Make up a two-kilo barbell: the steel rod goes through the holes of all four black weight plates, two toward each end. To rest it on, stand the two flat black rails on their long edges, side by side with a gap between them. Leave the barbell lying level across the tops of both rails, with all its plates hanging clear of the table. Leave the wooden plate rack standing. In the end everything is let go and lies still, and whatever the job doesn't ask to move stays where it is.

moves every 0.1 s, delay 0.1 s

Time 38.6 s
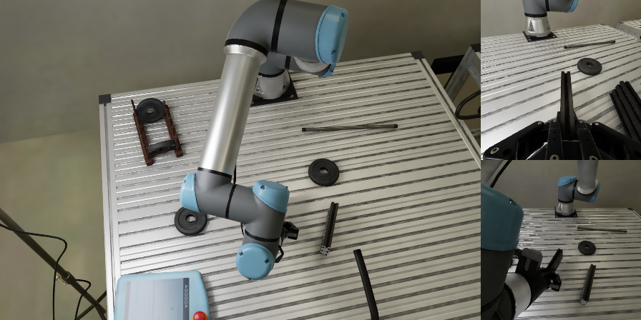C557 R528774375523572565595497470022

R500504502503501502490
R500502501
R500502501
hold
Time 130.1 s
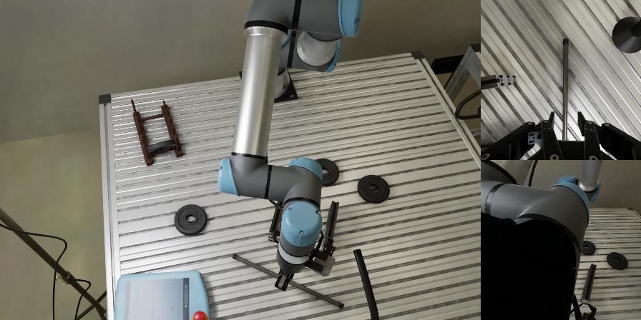C557 R532775336500600500454500411044

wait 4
R501506500
R501512499
R501514499
R502518499
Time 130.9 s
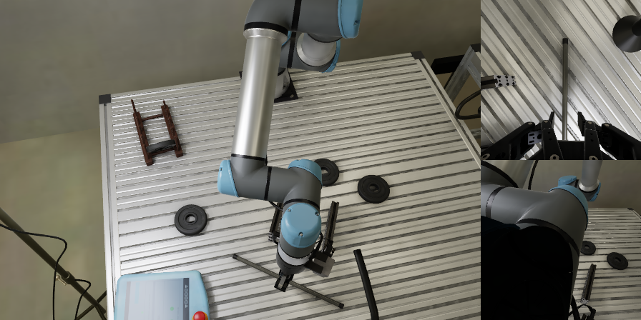C557 R532776336500600500453500412044

R502521500
R503517500
R503516500
R502515501
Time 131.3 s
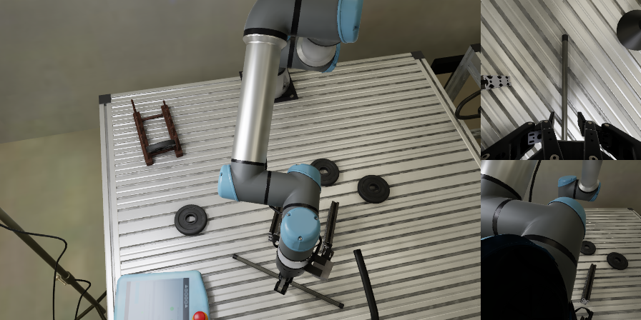C557 R532780336500600500453500412044

R502513501
R501512501
R501509501
R501508501
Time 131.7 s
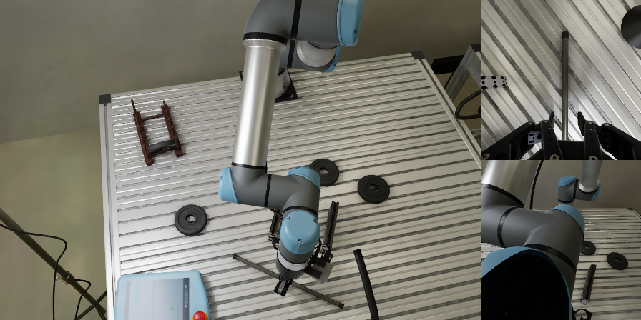C557 R532783336500600500453500412044

R501506501
R501505501
R501503501
R501502501
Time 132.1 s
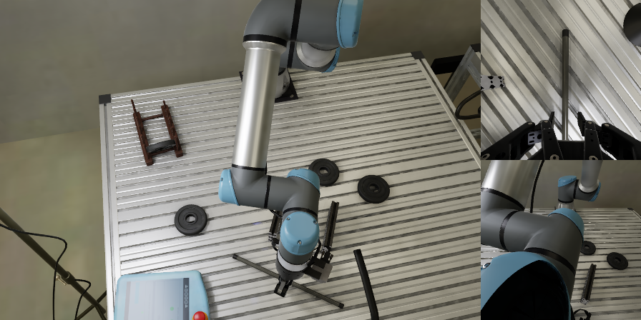C557 R532785336500600500453500412044

R501502501500499500460
R501501501500499500460
R501501501500499500460
hold
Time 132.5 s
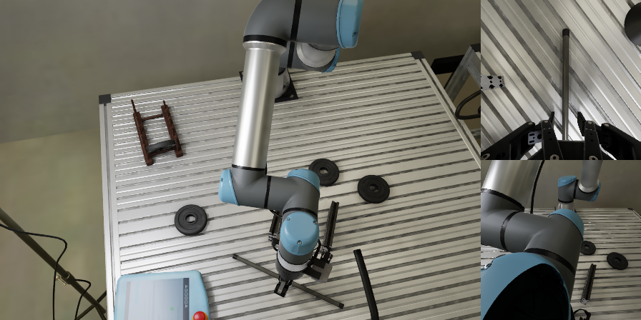C557 R532785336500600500454500411036

R501500500500500500473
R501500500500500500488
R501500500500500500489
R500500500500500500489
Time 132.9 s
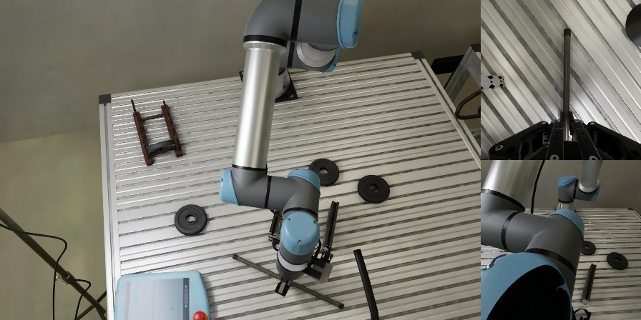C557 R532785336500600500454500411011

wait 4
R500494500
R500488500
R500474500
R500460499
R501453505500495500490
R503451512500490500490
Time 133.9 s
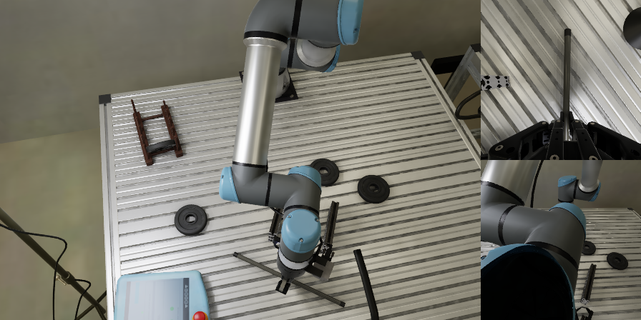C557 R533781336500600500454501411011

R503462511500490500490
R502473509499492500490
R501485506500496500490
R501491503
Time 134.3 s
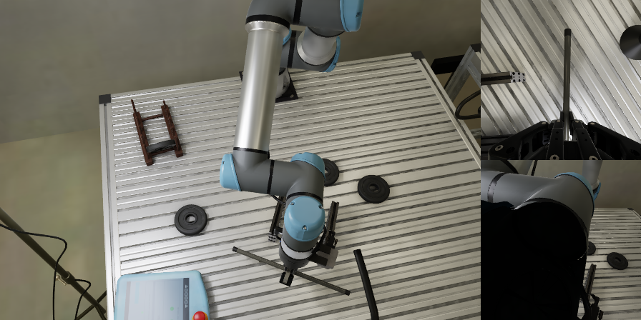C557 R533772339500600501461501408011

R500495501
R500496500
R500497500
R500497499
